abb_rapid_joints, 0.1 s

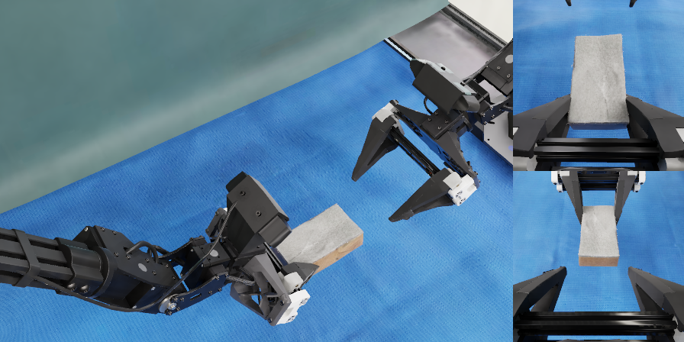R joints 0 -10 59 -1 -19 -1, 0 -88 143, -1 87 -49, 100 1 0, 69. L joints 1 5 50 -1 -32 0, 1 29 99, 1 -87 -50, -100 -1 0, 46. Camera -292 278 741, 53 -33 -78, -53 -85 0
T_ROB_R: MoveAbsJ [-0.2,-10.2,58.9,-0.6,-19.4,-0.9], vmax, fine, tool0;
T_ROB_R: g_MoveTo 68.6;
T_ROB_L: MoveAbsJ [0.7,5.0,50.3,-0.7,-31.6,0.3], vmax, fine, tool0;
T_ROB_L: g_MoveTo 45.8;

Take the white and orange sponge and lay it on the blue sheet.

T_ROB_R: MoveAbsJ [-0.2,-8.5,58.0,-0.6,-19.5,-1.1], vmax, fine, tool0;
T_ROB_L: g_MoveTo 33.9;
